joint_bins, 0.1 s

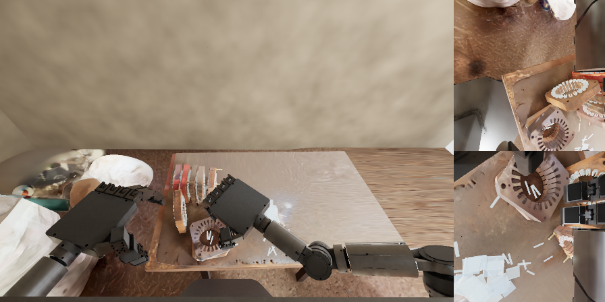R joints 137 -83 -14 72 -72 -40 -58, 325 10 142, 6 3 -100, -99 -8 -7, 52, tips -108 -44 148, -128 -97 148, -106 -117 149, -51 -80 42, -34 -101 43. L joints -110 -54 9 127 -112 81 -91, 251 230 228, -8 -12 -99, 91 41 -12, 131, tips -106 20 158, -179 163 137, -155 185 138, -47 84 40, -28 103 41. Torso joints 11. Base. Camera 33 -1 757, 72 0 -70, 0 -100 1

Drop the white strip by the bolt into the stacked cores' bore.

done
